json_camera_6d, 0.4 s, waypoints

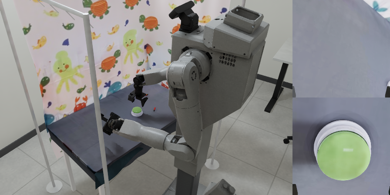R -64 44 2082, -6 82 57, -83 -36 42, 89. L -249 166 1796, -40 -1 92, 48 -85 20, 89. Base. Camera 1309, 0 -83 -56
{"right": {"position": [-0.064, 0.044, 2.082], "rotation": [-0.554, 0.448, -0.702, -0.830, -0.361, 0.425], "gripper": 0.089}, "left": {"position": [-0.249, 0.166, 1.796], "rotation": [-0.780, -0.524, -0.343, 0.484, -0.852, 0.201], "gripper": 0.089}, "base": [0.000, 0.000, 0.000]}

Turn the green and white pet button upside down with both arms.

{"right": {"position": [-0.076, 0.042, 2.080], "rotation": [-0.579, 0.456, -0.676, -0.815, -0.323, 0.480], "gripper": 0.090}, "left": {"position": [-0.249, 0.166, 1.796], "rotation": [-0.780, -0.523, -0.343, 0.483, -0.852, 0.200], "gripper": 0.089}, "base": [0.000, 0.000, 0.000]}
